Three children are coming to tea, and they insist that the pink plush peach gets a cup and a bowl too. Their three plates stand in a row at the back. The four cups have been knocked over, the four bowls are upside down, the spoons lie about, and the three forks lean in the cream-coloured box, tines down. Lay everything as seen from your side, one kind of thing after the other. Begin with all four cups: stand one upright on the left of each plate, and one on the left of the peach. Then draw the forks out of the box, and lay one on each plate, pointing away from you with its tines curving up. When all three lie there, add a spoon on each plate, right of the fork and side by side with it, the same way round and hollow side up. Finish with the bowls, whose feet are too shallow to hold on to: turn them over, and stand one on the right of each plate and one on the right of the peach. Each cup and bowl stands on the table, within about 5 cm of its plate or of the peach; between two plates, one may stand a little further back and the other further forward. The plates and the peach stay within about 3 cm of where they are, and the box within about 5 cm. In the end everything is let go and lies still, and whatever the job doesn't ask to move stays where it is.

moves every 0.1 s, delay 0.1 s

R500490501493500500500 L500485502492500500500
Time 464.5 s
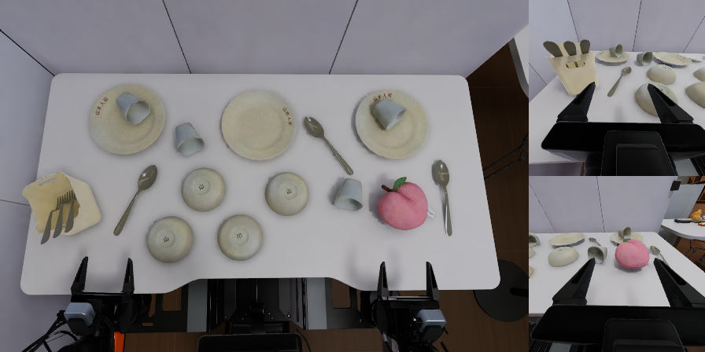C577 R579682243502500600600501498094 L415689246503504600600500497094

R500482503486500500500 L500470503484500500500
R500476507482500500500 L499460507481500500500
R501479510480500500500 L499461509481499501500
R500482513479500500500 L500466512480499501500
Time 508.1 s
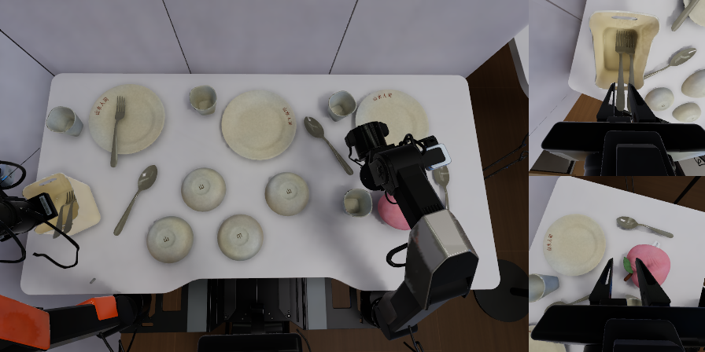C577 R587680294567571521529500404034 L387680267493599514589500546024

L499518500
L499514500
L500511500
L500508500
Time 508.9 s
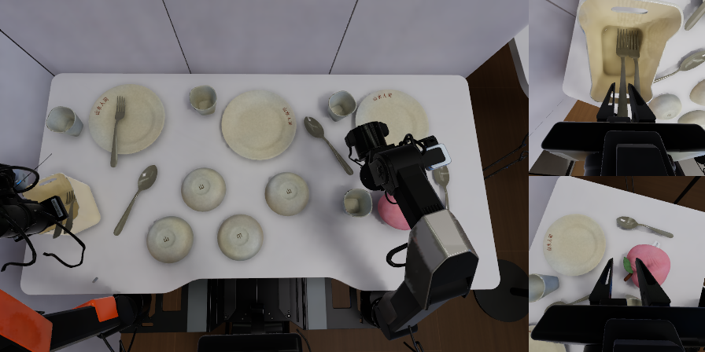C577 R587680294567571521529500404034 L386689268494599513589500547024

L500504500
L500501500500500500477
L500500500500500500477
L500500500500500500489
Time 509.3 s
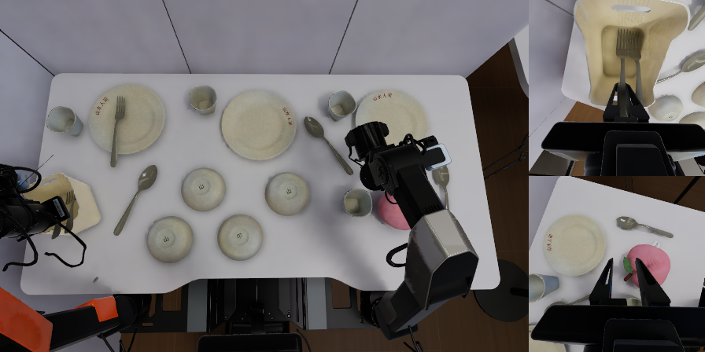C577 R587680294567571521529500404034 L386690268494599513589500546012

L500499500500500500489
L500499500500500500489
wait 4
L501489498502500501490
L502477497504500502490
L504465493510500505490
L506458490515500508490
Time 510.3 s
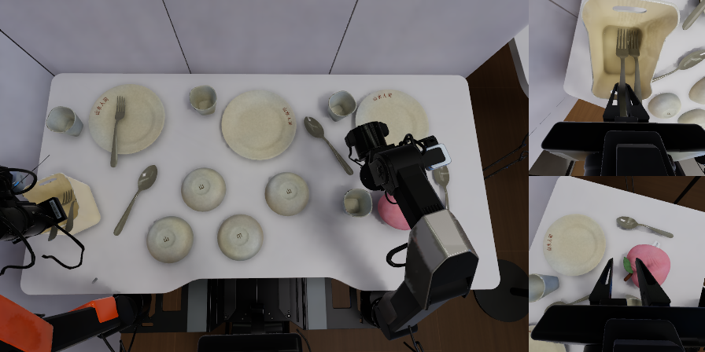C577 R587680294567571521529500404034 L386685267492598516589500547012

L507461486518500509490
L507467487520500510490
L507475489519500510490
L507479489518500509490
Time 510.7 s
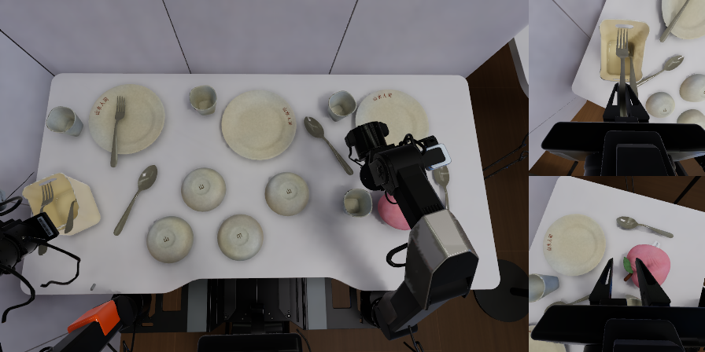C577 R587680294567571521529500404034 L389669262478588542588500547012

L518487495512503506490
L530493499506506503490
L538501504503510502490
L539504503503511502490
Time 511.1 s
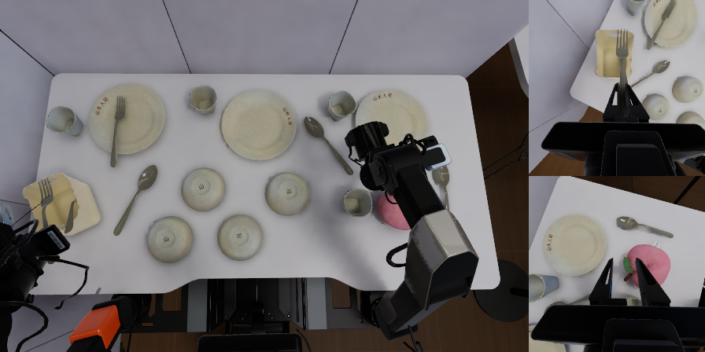C577 R587680294567571521529500404034 L396666261474581552590500544012

L541505502503511502490
L529503502502508502490
L530505502501509502490
L533505502502507501490
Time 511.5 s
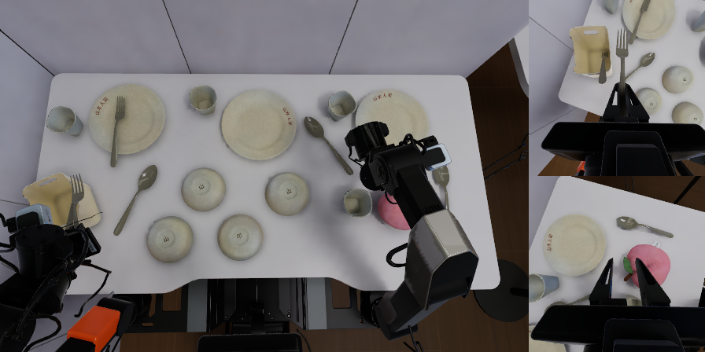C577 R587680294567571521529500404034 L409667262478579558594501534012

L540507502501510502490
L529506501500507502490
L529506501500507502490
L533506502502506502490
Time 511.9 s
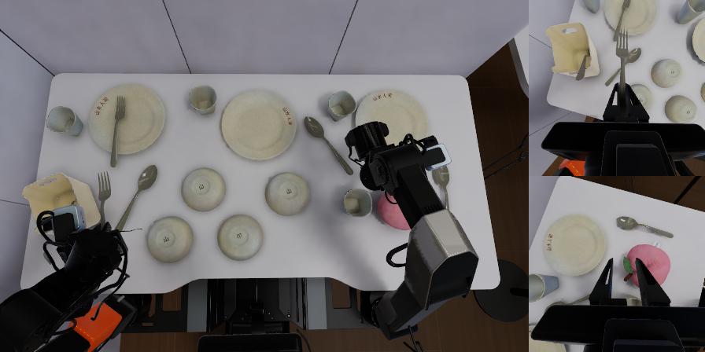C577 R587680294567571521529500404034 L421669263482577561596501527012

L539507502502508502490
L528506501501507502490
L528506501501506501490
L533505502503506500490
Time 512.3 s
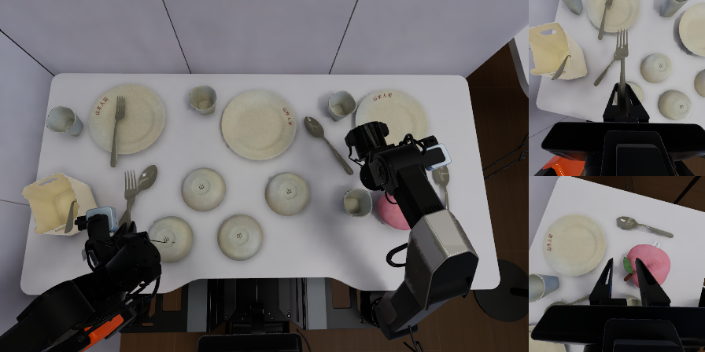C577 R587680294567571521529500404034 L433671264485575564598503519012

L539508503502508501490
L528506502502505501490
L527507503502505501490
L533507504503506500490
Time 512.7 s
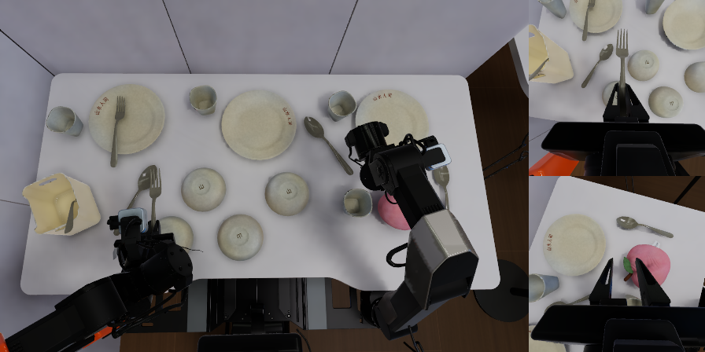C577 R587680294567571521529500404034 L446673265490573567599503511012

L538510504504507500490
L527508502503505500490
L526509502502506500490
L531510503503507500490
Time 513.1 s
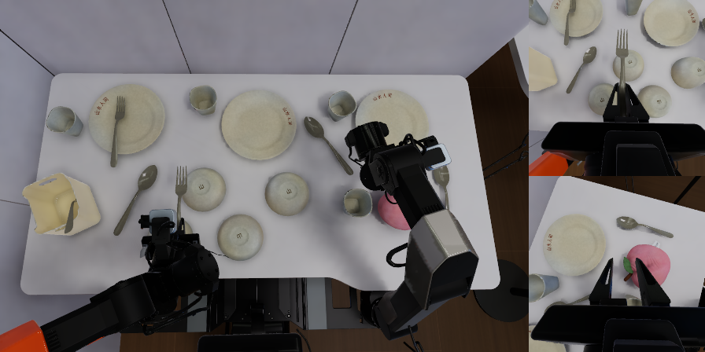C577 R587680294567571521529500404034 L458676266496570571600502503012

L537512504504508500490
L526510502502505501490
L525509502502505500490
L531509503503507499490
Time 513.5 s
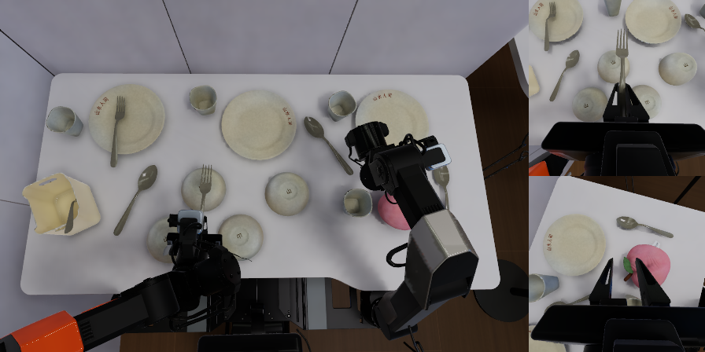C577 R587680294567571521529500404034 L469680268501568573600503496012

L537511503504508499490
L525510501502505500490
L526509501502505500490
L532507501502506499490
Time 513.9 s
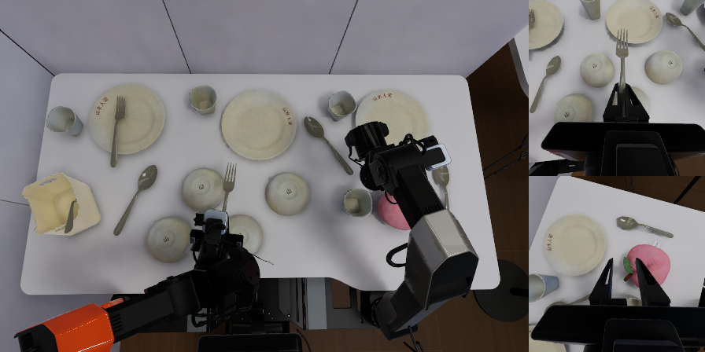C577 R587680294567571521529500404034 L481683269509565575599502486012

L539509501502507499490
L528507500502505499490
L528506500502505499490
L533506499501507499490
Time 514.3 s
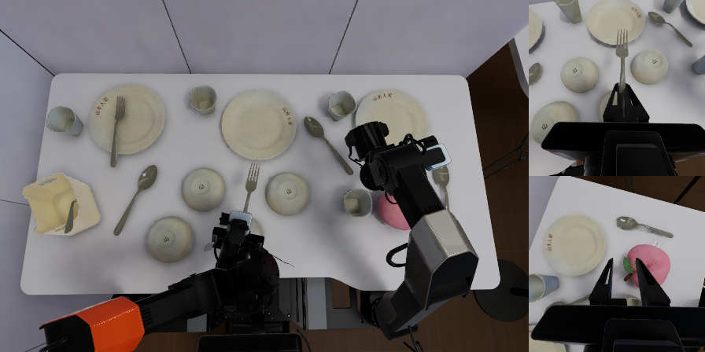C577 R587680294567571521529500404034 L493686270515563576598502479012

L540508499501507498490
L528506499501505498490
L528507498502505499490
L532508498502506499490
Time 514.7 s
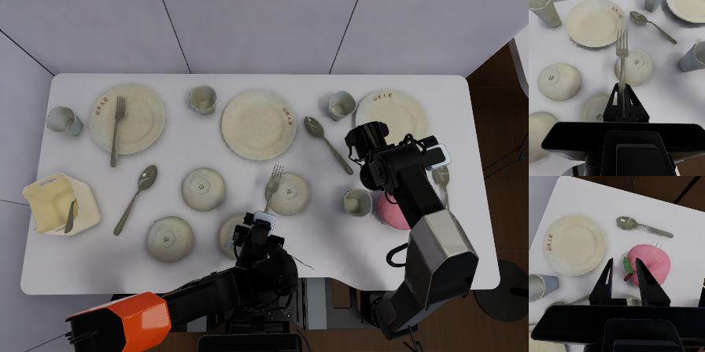C577 R587680294567571521529500404034 L505689270522561576596501471012

L539511497502508498490
L527509498501505499490
L526510497502505498490
L531512497503506498490
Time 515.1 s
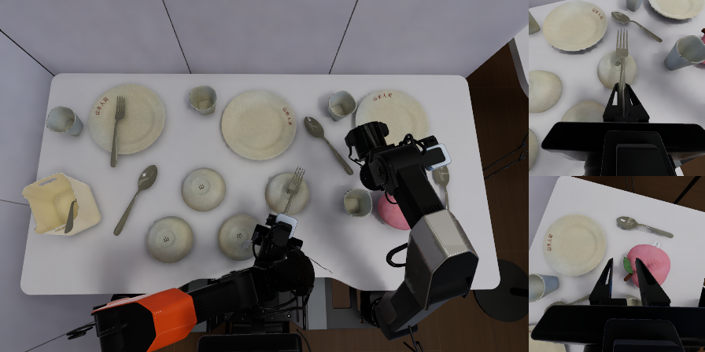C577 R587680294567571521529500404034 L515692270528559576593501464012

L536517495502507498490
L526514496501505499490
L522515497502505498490
L523516497502505497490
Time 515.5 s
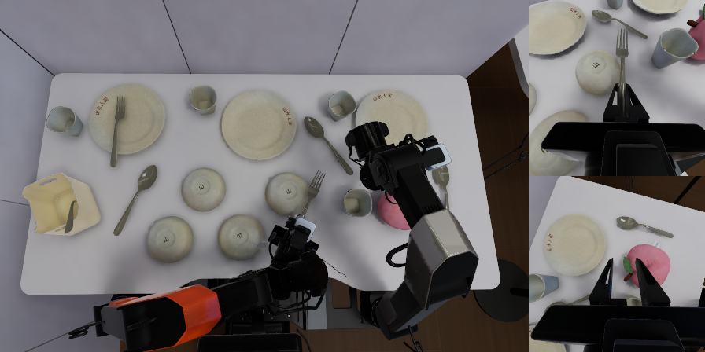C577 R587680294567571521529500404034 L526698270535557575590501457012

L521519496501505498490
L516519496501504500490
L511513497
L508510497
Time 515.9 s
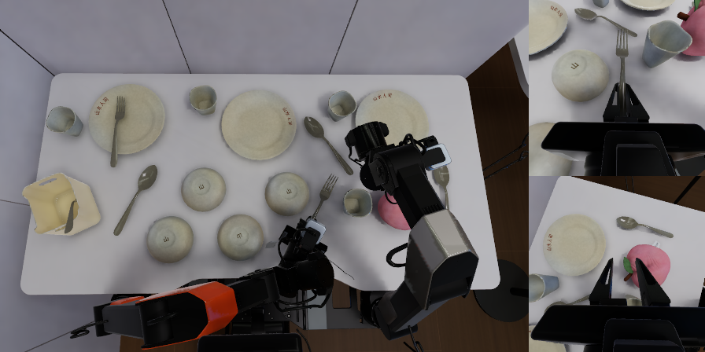C577 R587680294567571521529500404034 L534705269540554574588500452012

L506510497500502499490
L505508498
L503508498
L503508498
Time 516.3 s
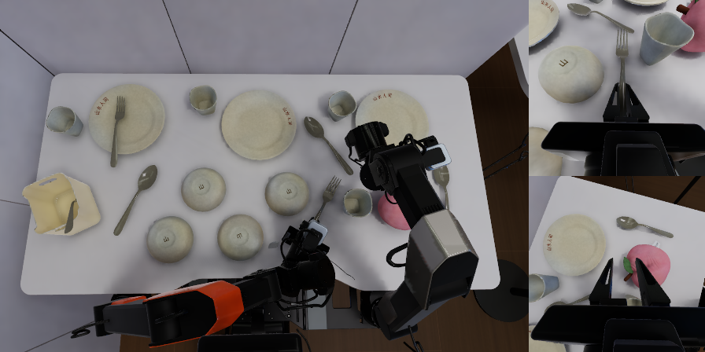C577 R587680294567571521529500404034 L535707269541554574587499451012

L503509498
L503509498501501500490
L502506497
L501504497
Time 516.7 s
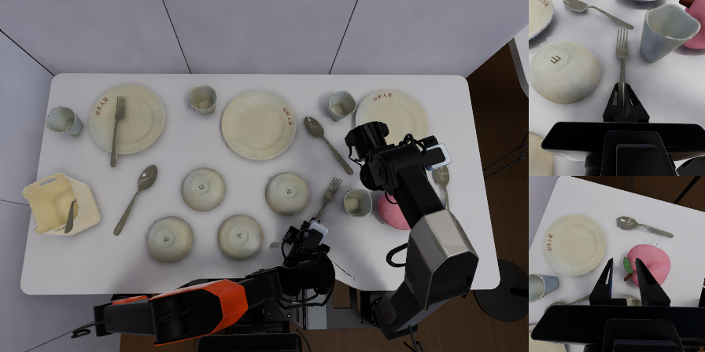C577 R587680294567571521529500404034 L536710269542553574587500451012

L501501498
L501499498
L501500498
hold
hold
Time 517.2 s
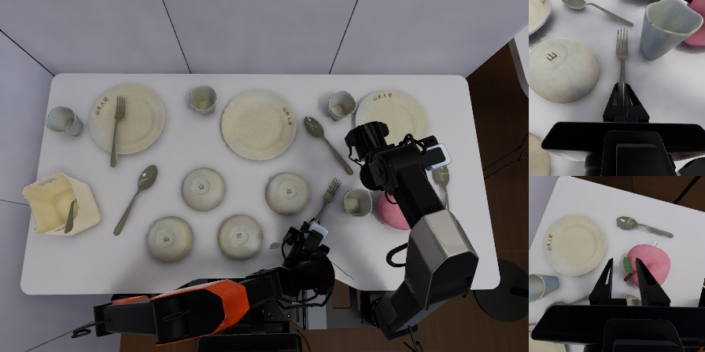C577 R587680294567571521529500404034 L536711268542553573587500451012

hold
hold
hold
R494501497500498500500 L500500500500500500514
R487501494499496499500 L500499500500500500513
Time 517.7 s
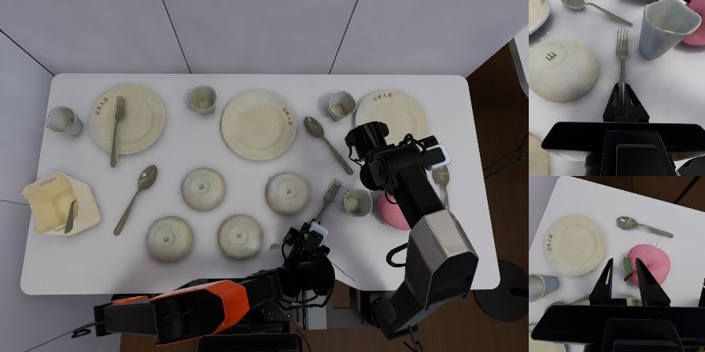C577 R587680294567571521529500404034 L537711268542553573587500450013

R480500490499494499500 L500499500500500500510
R477500489500493500500
R476500487499493500500 L496493497
R476499487499493499500 L493487495
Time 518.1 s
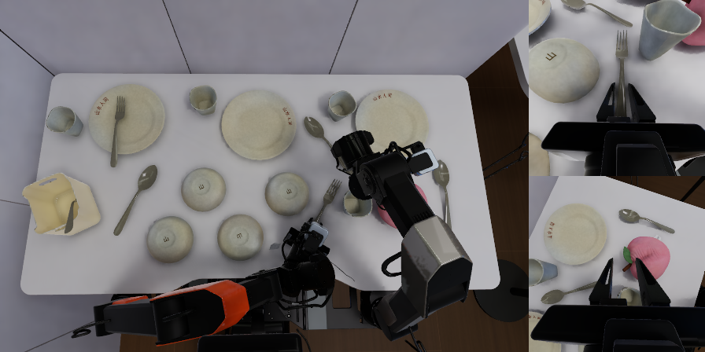C577 R579680290566571526537500407034 L536710268542553573587500450024

R475500487499493499500 L483480494497498500500
R475501486499493499500 L473479495495496500500
R484500491500495500500 L480486498497497500500
R487500493500495500500 L478491501496496501500
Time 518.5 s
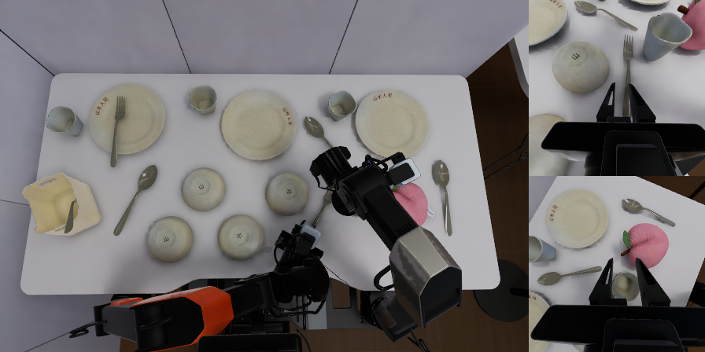C577 R571681286565570530543498410034 L530703266540555573588498453024

R487500492500496500500 L469495503493494502500
R484500491499495499500 L462491505493494501500
R489499494499496499500 L476491504496496500500
R489500494500496500500 L475495503495496500500
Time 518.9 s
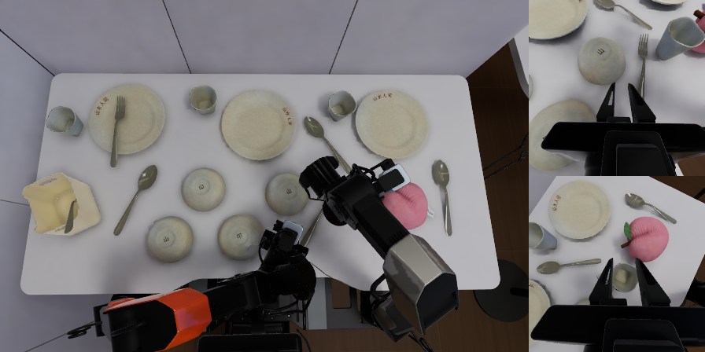C577 R566681284563570532548497412034 L519700266535561571591495459024

R487501493500496500500 L469497503493494501500
R484501491500495500500 L460493505493493501500
R489501494499496500500 L475494503496496500500
R489501493499496500500 L474495502496495500500
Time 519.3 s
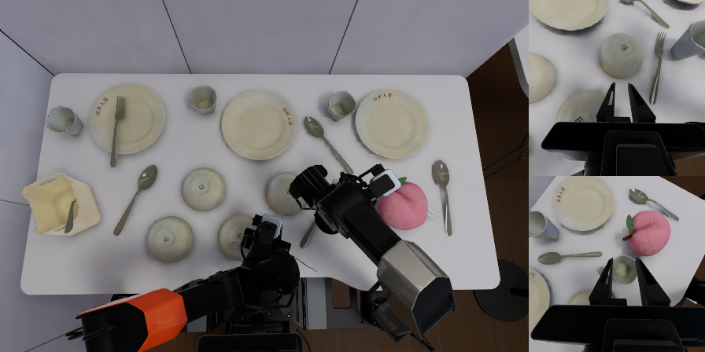C577 R561681281562570536553497415034 L507697267530566569594492466024

R487501492499496500500 L468496501494494501500
R484502490499494499500 L461492502494494501500
R489502493500496500500 L476493502496496500500
R490503493500496500500 L475495501496495500500
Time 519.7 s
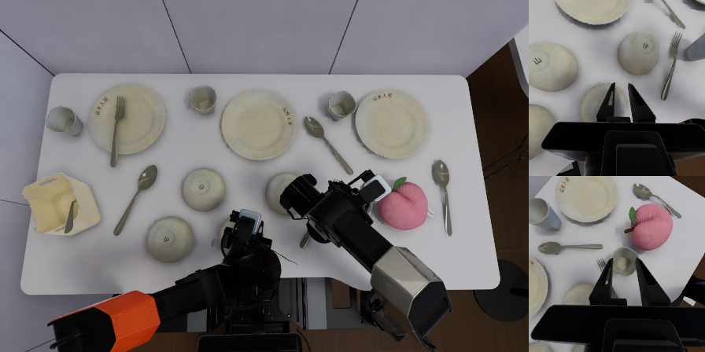C577 R557682278560570539557496418034 L496695267525571566596491473024

R488503492500495500500 L468496500494494501500
R484503491499494500500 L461492500494494501500
R489502494500496500500 L475493501496496500500
R489503494500496500500 L475495501496495500500
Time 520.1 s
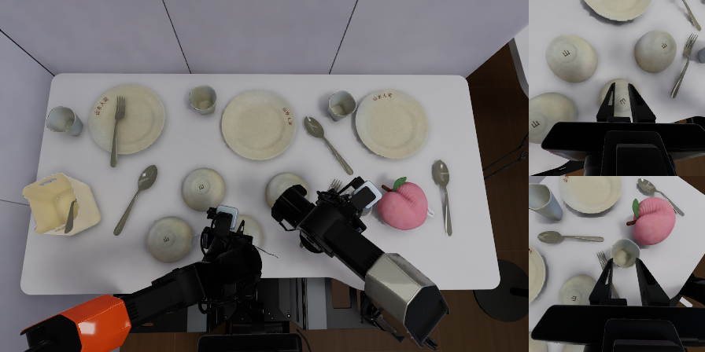C577 R553682276558570541561496421034 L486693267521575563597491479024

R488505493500495500500 L469495500494494501500
R485506492500494500500 L461492501494493501500
R490504494500496500500 L475494501496495500500
R491505494500496501500 L475495501496495500500
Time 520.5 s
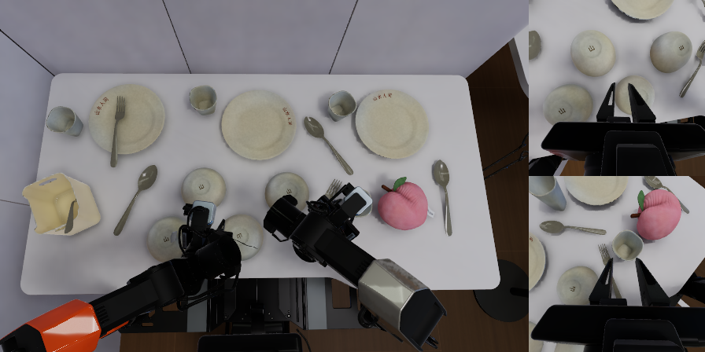C577 R549684274556570544566495425034 L474690267516579560599490487024

R490507494500495501500 L468495500494495500500
R488507492500494501500 L461492502494493500500
R492504494500495501500 L475494501496495500500
R493504495500495501500 L475496501496495500500
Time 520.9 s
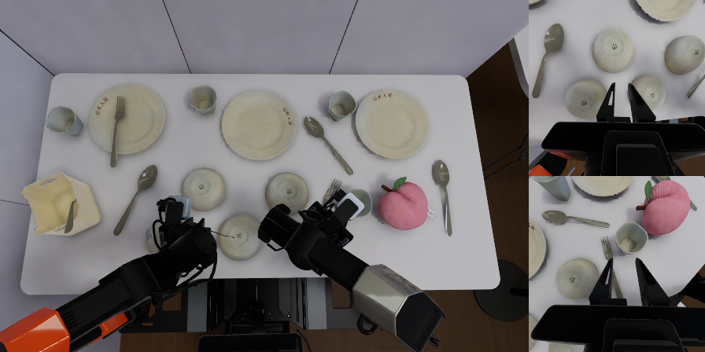C577 R546686272553570548570496429034 L463688267512583555599490495024

R492506494500495501500 L469495501494495500500
R489508493500494501500 L461492502494493500500
R493505495500496500500 L475494502497495500500
R493505495500495501500 L476494501497495500500
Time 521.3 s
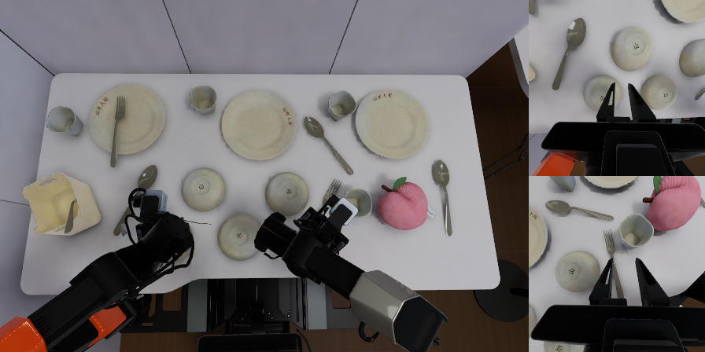C577 R543689270549570551574497433034 L451687268508586550600490502024

R492506494500494501500 L469495500495494500500
R491507493500494501500 L461493501494492499500
R494504495500496501500 L475494501497495499500
R494505495500495501500 L475495502497494500500
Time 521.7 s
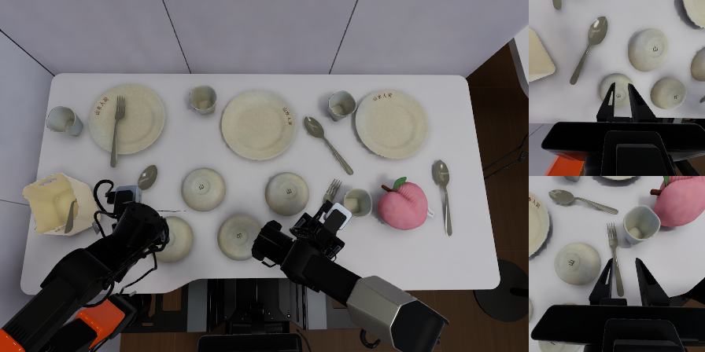C577 R540691268545571554578498437034 L440685268504589545599491509024

R492506495501494501500 L469495501495494500500
R491507493501494501500 L462493501494492500500
R494505495500496500500 L475494501497495499500
R495505496500496500500 L476494501497494499500
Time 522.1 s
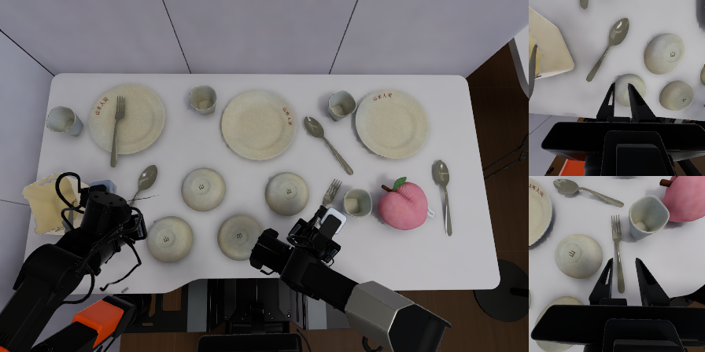C577 R537694266541571557582499443034 L427683268501592539598492517024

R495506497500496500500 L469493500494494500500
R494507496500495500500 L462491501493492500500
R496504497500497500500 L476494502496494500500
R498503498500498500500 L476493501496493500500
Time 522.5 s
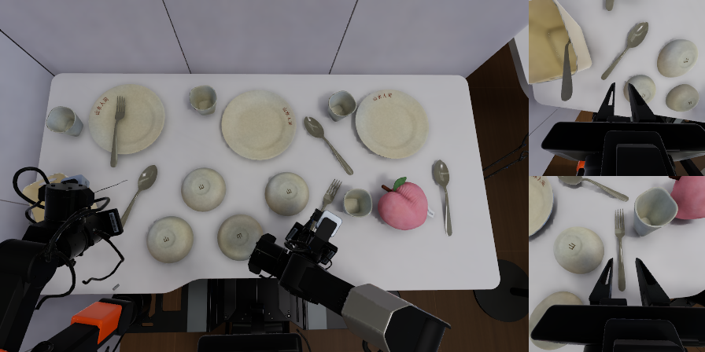C577 R536696266538571559584499446034 L417680268498594533597494523024

R498503499501497500500 L470491500493494500500
R498504499501497500500 L464489502492492500500
R498503499 L476493502495493499500
R499502499 L480495502496494499500
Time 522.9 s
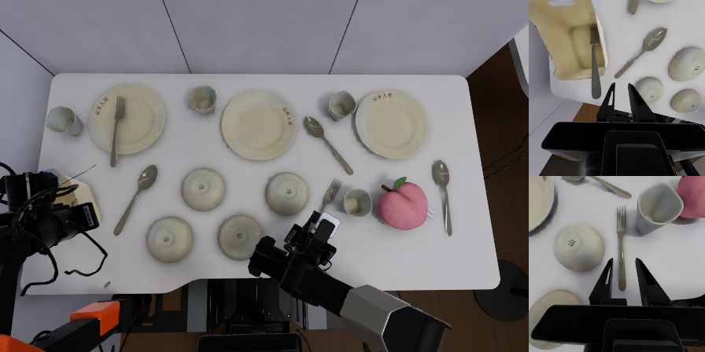C577 R535697265537571560585500448034 L405677268495597525595497532024

R499503500 L480495501495496499500
R499503500500498500500 L479495502495495499500
R499503500 L483496502496495499500
R500502499 L487497501497496500500
